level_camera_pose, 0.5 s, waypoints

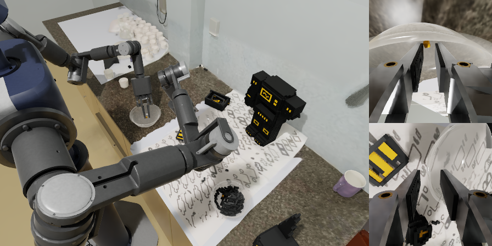R 40 843 773, 34 91 23, 76 -41 51, 25. L -190 910 874, 11 88 -45, 97 0 23, 14. Camera 933, 0 74 67, 100 0 0
R510711443534591523576459551025 L452727468511588455597500523014

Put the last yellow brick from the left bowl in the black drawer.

R510711443534591523576459551026 L452728468511588455597500523000
